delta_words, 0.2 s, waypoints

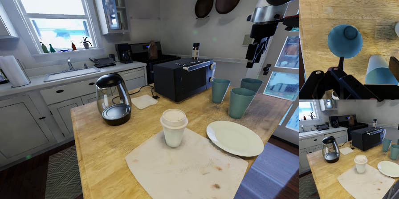R 467 135 545, 11 99 8, -81 14 -57, 75. Camera 353, -3 46 89, 100 7 0

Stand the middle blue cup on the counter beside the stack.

R left 3 up 26 near 5 tipaway 0 open 13
